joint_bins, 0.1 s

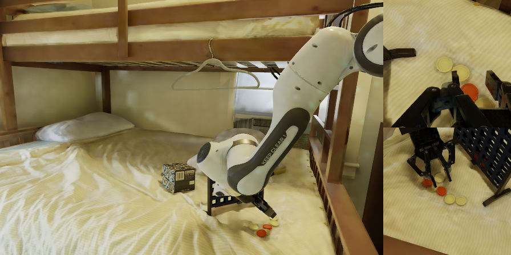R joints 6 38 -2 -106 -44 111 -29, 534 -120 143, -29 -68 -67, -90 43 -5, 41. Camera 189 596 572, 71 -68 -19, -69 -72 4

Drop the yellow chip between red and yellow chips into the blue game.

129 130 128 129 127 127 127 117
